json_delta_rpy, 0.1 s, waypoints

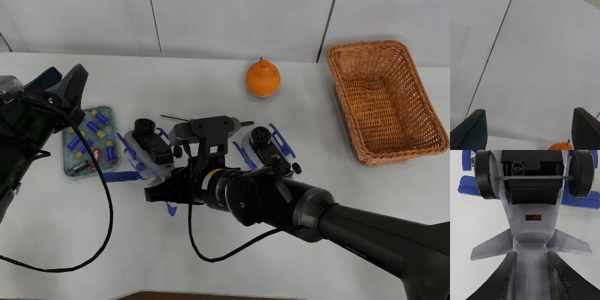R 283 105 152, 31 60 -74, 47 -77 -43, 16. L 371 262 309, 96 -27 -2, -24 -88 42, 54. Camera 16 0 761, 48 4 -88, 7 -100 0

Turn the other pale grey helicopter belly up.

{"right": {"position": {"x": 2.1, "y": -7.6, "z": -32.0}, "rotation": {"roll": -7.4, "pitch": -23.9, "yaw": 13.7}, "grip": 0.00}, "left": {"position": {"x": 12.2, "y": -0.8, "z": 18.9}, "rotation": {"roll": -24.4, "pitch": 4.8, "yaw": 3.4}, "grip": 0.53}}
